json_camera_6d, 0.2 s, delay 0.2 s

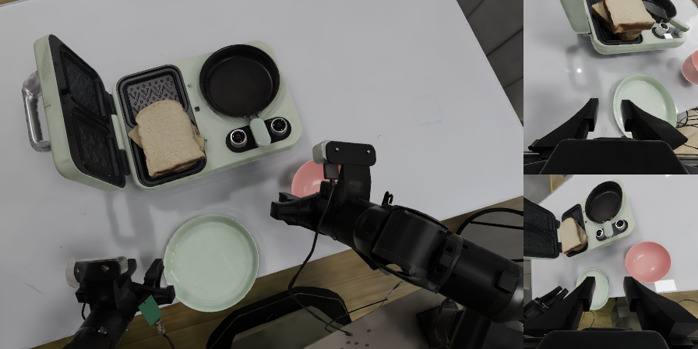R 64 38 563, -37 -14 92, 92 6 38, 42. L -205 161 658, 12 -39 91, 99 -5 -15, 32. Camera 763, 1 -27 -96
{"right": {"position": [0.064, 0.038, 0.563], "rotation": [0.109, -0.988, -0.111, 0.922, 0.059, 0.382], "gripper": 0.042}, "left": {"position": [-0.205, 0.161, 0.658], "rotation": [-0.105, -0.919, -0.381, 0.987, -0.051, -0.150], "gripper": 0.032}}

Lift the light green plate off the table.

{"right": {"position": [0.064, 0.038, 0.563], "rotation": [0.109, -0.988, -0.111, 0.922, 0.059, 0.382], "gripper": 0.041}, "left": {"position": [-0.196, 0.179, 0.663], "rotation": [-0.228, -0.949, -0.216, 0.944, -0.162, -0.287], "gripper": 0.032}}
